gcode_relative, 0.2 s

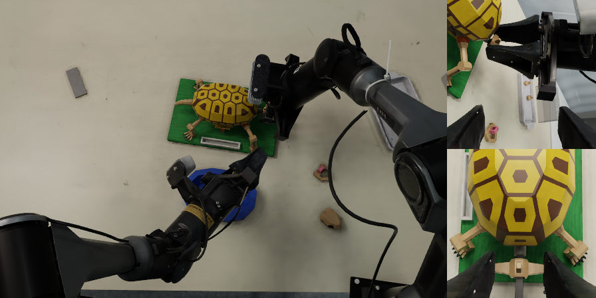R 363 -80 74, 5 42 -90, 98 -17 -2, 41. L 237 -43 134, 75 -59 -29, 4 -41 91, 59. Camera 7 -7 865, 33 1 -94, 0 -100 -1

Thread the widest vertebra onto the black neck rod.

T1 G91 G1 X0.8 Y2.5 Z-0.9 A0.0 B0.0 C0.0 S34.5
T2 G91 G1 X0.0 Y0.0 Z0.0 A0.0 B0.0 C0.0 S59.9
